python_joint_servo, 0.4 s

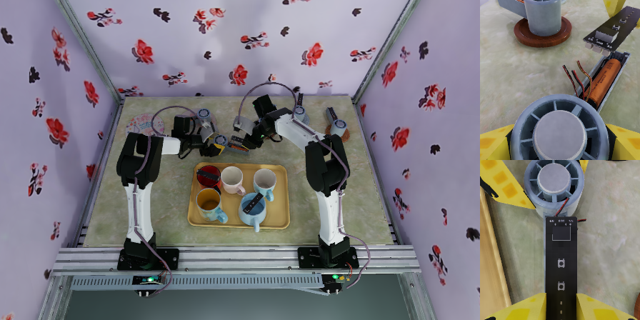R joints 25 123 98 -41 -21 -41, 431 -34 91, 19 49 -85, 94 -33 2, 19. L joints -11 127 72 12 52 37, 460 75 48, 28 -86 -42, -95 -30 0, 59. Camera -168 2 960, 51 -1 -86, -1 -100 1
right.servo_j([0.442, 2.147, 1.713, -0.714, -0.374, -0.723])
right.gripper.move(0.019)
left.servo_j([-0.200, 2.220, 1.256, 0.211, 0.912, 0.644])
left.gripper.move(0.059)

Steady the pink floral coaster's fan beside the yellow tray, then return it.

right.servo_j([0.469, 2.215, 1.764, -0.773, -0.332, -0.711])
right.gripper.move(0.000)
left.servo_j([-0.203, 2.243, 1.277, 0.185, 0.940, 0.660])
left.gripper.move(0.019)
